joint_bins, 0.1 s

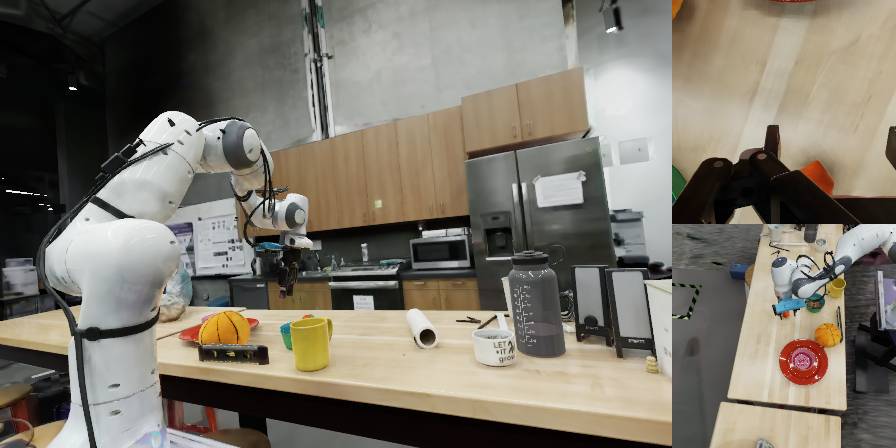R joints -2 33 15 -90 4 117 81, 649 161 112, -14 17 -97, 94 32 -8, 70. Camera -299 -553 291, 89 46 4, 46 -88 -11

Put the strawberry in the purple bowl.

128 125 125 122 123 136 122 205
